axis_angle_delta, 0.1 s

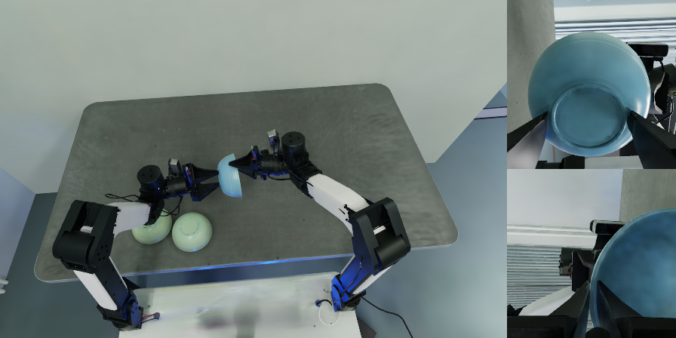R 339 -14 250, 19 97 -16, 3 -17 -98, 4. L 333 42 189, 15 -99 -1, 0 -1 100, 65. Camera -132 -39 948, 54 -4 -84, -8 -100 -1

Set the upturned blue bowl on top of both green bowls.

right position: -0.2 0.2 0.0; rotation: 0.24 0.15 0.96 0.9; gripper: 0.0
left position: -0.1 -0.1 0.1; rotation: 0.01 0.79 -0.61 0.2; gripper: 4.6
